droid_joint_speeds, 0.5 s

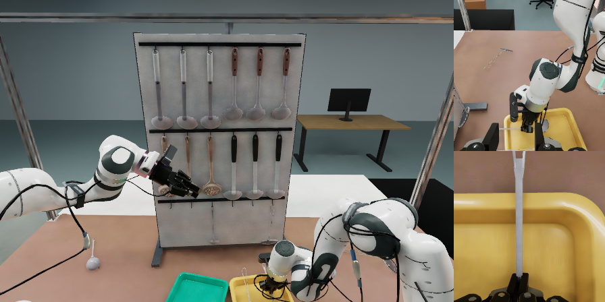R joints 32 22 2 -136 -45 170 69, 429 -194 22, 27 4 -96, 16 -99 0, 6. L joints -46 -22 13 -120 -51 123 78, 407 126 559, 1 -84 -54, -100 -1 0, 37. Camera -394 -2 1057, 92 1 -38, 2 -100 0

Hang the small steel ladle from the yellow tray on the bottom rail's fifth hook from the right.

[-0.15, -0.26, 0.21, -0.09, 0.31, -0.17, -0.30, 1.00, 0.00, 0.00, 0.00, 0.00, 0.00, 0.00, 0.00, 0.58]
